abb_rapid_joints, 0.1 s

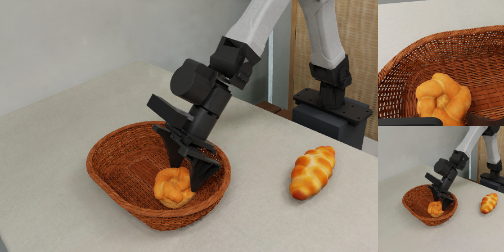R joints -3 111 70 -6 3 3, 474 -28 42, 69 -8 -72, -12 -99 0, 73. Camera 792 459 548, -48 -68 -55, -77 63 -11
MoveAbsJ [-2.6,110.7,70.2,-5.8,2.9,2.8], vmax, fine, tool0;
g_MoveTo 73.3;

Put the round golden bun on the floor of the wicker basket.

MoveAbsJ [-2.5,108.2,70.4,-7.8,3.1,2.8], vmax, fine, tool0;
